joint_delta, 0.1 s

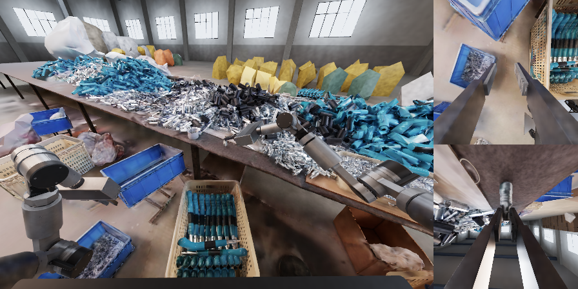R joints -22 80 47 -59 -106 -57 -30, 774 -63 50, 47 73 -49, -84 54 0, 10. L joints -121 -83 108 -135 -19 145 -32, 474 394 -54, 28 0 -96, 0 -100 0, 28. Torso joints 156. Base. Camera 137 0 441, 83 -1 -56, -1 -100 1

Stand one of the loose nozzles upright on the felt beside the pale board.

R497499500500500502498490 L500500500500500500500501 B500500500
